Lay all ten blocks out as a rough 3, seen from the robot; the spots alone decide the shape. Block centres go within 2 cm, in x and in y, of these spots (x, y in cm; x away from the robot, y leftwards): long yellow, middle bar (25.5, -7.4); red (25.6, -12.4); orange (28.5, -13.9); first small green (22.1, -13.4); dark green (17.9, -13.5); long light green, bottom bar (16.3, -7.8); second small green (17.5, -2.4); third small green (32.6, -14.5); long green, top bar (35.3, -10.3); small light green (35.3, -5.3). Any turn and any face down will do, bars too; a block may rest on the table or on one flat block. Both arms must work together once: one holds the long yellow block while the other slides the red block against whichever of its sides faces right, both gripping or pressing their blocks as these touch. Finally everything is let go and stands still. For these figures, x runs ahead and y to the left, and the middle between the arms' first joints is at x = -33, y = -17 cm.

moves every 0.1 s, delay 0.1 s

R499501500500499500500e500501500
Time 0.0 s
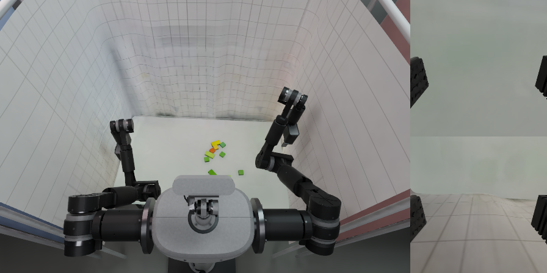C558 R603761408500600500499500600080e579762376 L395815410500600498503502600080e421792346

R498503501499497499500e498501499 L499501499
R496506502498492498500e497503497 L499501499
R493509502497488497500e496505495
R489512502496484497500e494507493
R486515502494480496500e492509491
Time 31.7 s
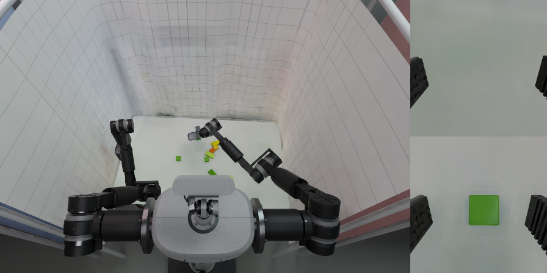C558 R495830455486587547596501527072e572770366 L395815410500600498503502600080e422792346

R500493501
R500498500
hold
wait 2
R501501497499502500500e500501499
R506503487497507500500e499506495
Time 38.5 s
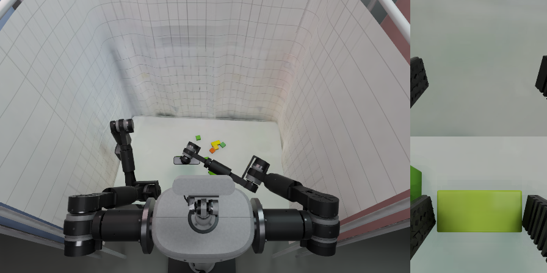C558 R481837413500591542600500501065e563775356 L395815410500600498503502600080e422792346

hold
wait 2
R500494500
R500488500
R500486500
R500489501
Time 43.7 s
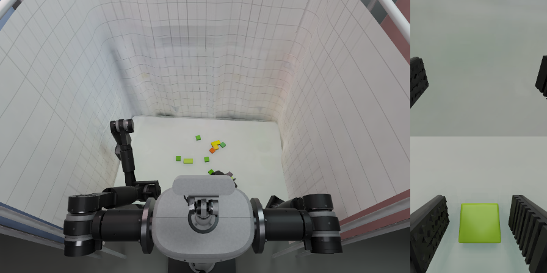C558 R546836386547571553575500434045e589805316 L395815410500600498503502600080e422792346

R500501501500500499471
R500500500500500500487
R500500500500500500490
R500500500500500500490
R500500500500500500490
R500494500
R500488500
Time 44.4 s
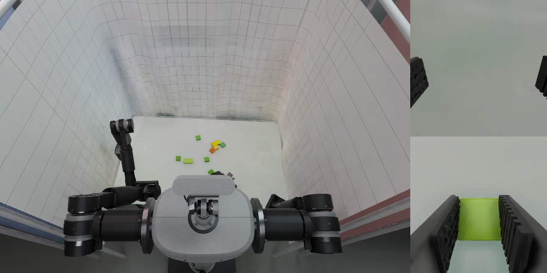C558 R546836385547571552575500433027e589805317 L395815410500600498503502600080e422792346

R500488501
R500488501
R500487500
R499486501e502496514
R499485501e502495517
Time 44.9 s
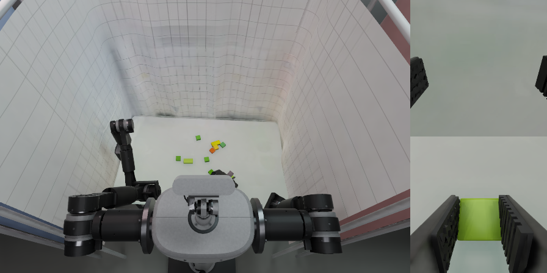C558 R546830385547571552574499433027e589804319 L395815410500600498503502600080e422792346

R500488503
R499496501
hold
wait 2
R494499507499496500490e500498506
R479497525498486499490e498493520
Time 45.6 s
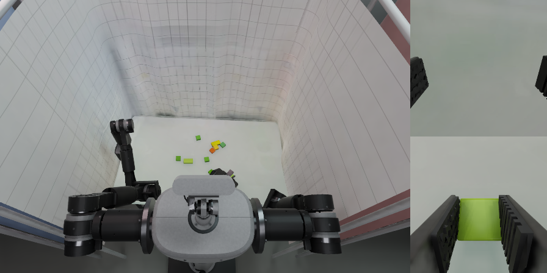C558 R545827386546571553575500434027e589802325 L395815410500600498503502600080e422792346

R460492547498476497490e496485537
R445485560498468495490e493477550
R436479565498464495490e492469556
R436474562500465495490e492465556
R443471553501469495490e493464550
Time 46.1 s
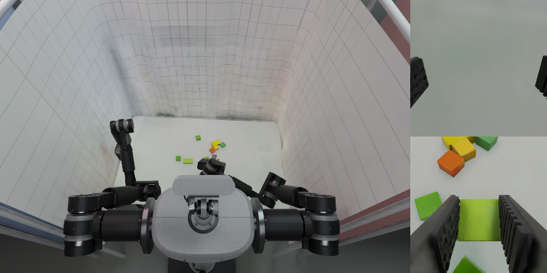C558 R519822411518573566598491483027e587793344 L395815410500600498503502600080e422792346

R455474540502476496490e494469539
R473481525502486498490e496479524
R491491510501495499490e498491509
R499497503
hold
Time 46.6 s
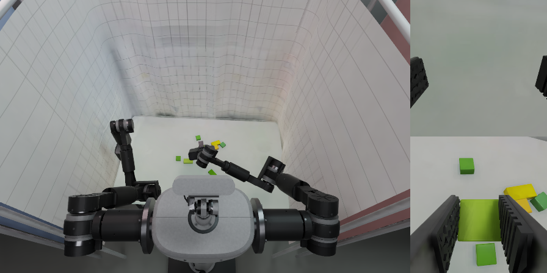C558 R503813425501571571598487513027e584782358 L395815410500600498503502600080e422792346

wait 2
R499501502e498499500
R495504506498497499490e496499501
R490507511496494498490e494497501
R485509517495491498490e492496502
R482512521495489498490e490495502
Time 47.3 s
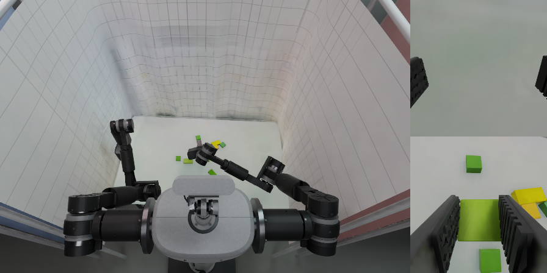C558 R498817429496574567596484523027e582781359 L395815410500600498503502600080e422792346

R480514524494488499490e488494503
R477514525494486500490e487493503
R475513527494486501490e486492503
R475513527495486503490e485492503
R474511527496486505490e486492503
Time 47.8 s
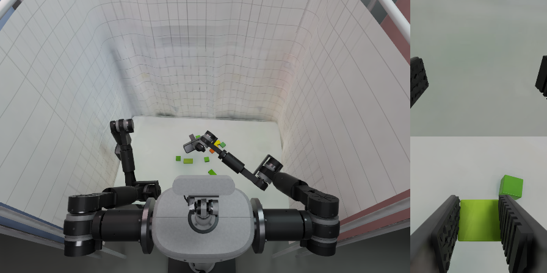C558 R486823440481580557587487547027e576778360 L395815410500600498503502600080e422792346

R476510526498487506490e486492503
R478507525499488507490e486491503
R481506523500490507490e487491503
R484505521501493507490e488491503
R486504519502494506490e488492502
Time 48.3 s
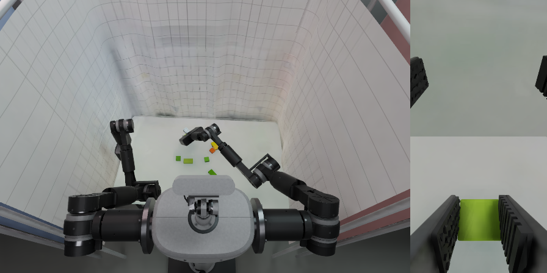C558 R474827453459577549574497567027e570774361 L395815410500600498503502600080e422792346

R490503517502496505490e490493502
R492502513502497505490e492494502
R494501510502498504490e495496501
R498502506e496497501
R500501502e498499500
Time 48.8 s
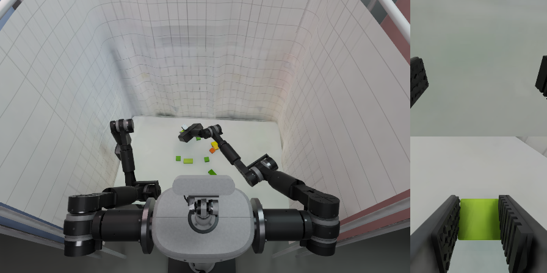C558 R469829461450571549570500572027e566771362 L395815410500600498503502600080e422792346

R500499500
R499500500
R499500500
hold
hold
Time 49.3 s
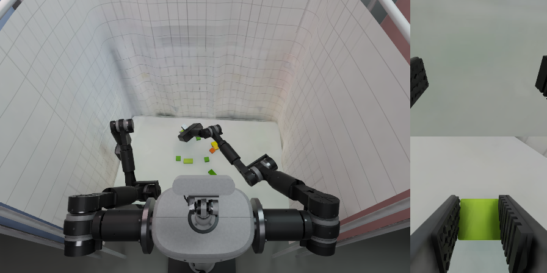C558 R469829461449571549570500572027e565771362 L395815410500600498503502600080e422792346

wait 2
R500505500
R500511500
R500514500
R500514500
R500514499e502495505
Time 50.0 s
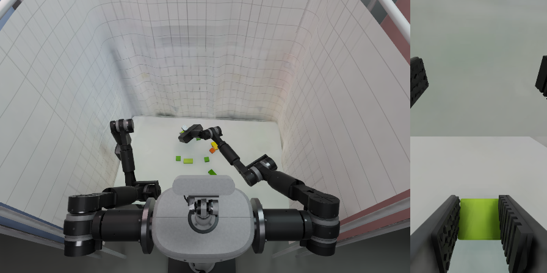C558 R469833461449571549570500572027e564770362 L395815410500600498503502600080e422792346

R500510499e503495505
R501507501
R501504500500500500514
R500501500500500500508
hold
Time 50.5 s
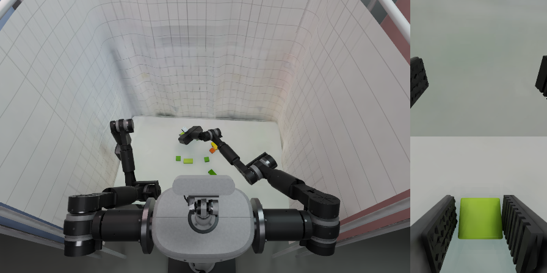C558 R469836461449571549570500572035e564769363 L395815410500600498503502600080e422792346

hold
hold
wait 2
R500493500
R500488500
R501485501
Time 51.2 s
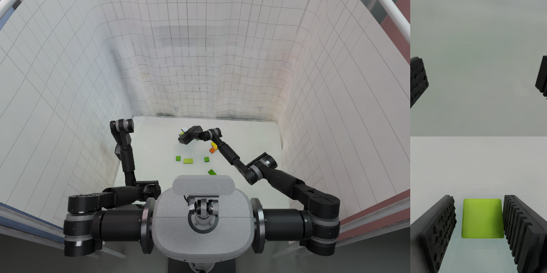C558 R469835461449571549570501572035e565769363 L395815410500600498503502600080e422792346

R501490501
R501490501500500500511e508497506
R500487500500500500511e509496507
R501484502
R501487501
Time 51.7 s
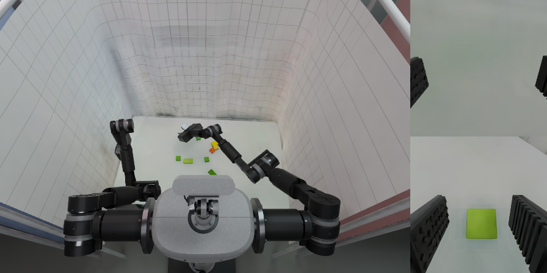C558 R469828461449571549570501572045e568769365 L395815410500600498503502600080e422792346

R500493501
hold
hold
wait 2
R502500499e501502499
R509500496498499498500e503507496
